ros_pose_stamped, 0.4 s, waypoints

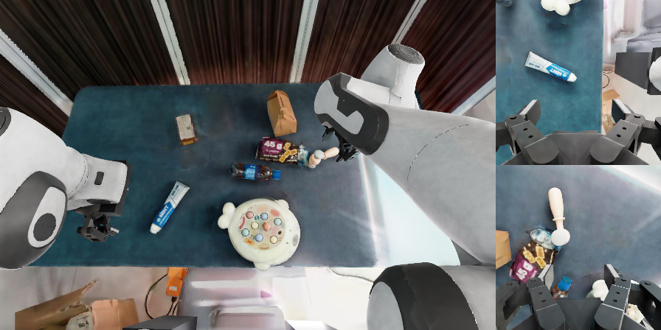R 556 -270 188, -7 16 -98, -93 -38 1, 62. L 329 244 317, 0 0 -100, -100 0 0, 85. Camera 182 -52 883, 41 3 -91, 3 -100 -2
right_pose: {position: {x: 0.5565, y: -0.2700, z: 0.1883}, orientation: {x: -0.826, y: 0.556, z: 0.074, w: 0.046}}
right_gripper: {position: 0.0622}
left_pose: {position: {x: 0.3293, y: 0.2439, z: 0.3174}, orientation: {x: 0.706, y: -0.708, z: 0.002, w: 0.000}}
left_gripper: {position: 0.0849}

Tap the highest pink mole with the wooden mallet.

right_pose: {position: {x: 0.5915, y: -0.2690, z: 0.1433}, orientation: {x: -0.848, y: 0.516, z: 0.105, w: 0.058}}
